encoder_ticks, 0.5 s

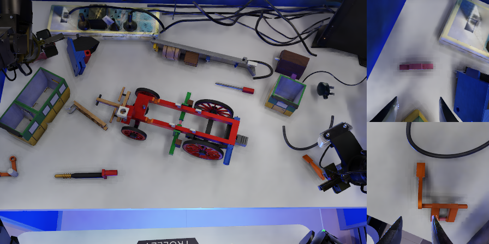R joints -36 67 42 -55 -15 -60, 189 -386 76, 24 11 -96, 43 -91 0, 33. L joints -3 112 87 -34 -9 -22, 493 308 98, 48 14 -86, 36 -93 6, 46. Camera -4 10 856, 38 -7 -92, -4 -100 6
1643,2812,2529,1420,1876,1369,33,2015,3319,3041,1659,1942,1793,46

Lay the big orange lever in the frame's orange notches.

1643,2813,2529,1420,1876,1369,34,2037,3359,3045,1701,1964,1796,46
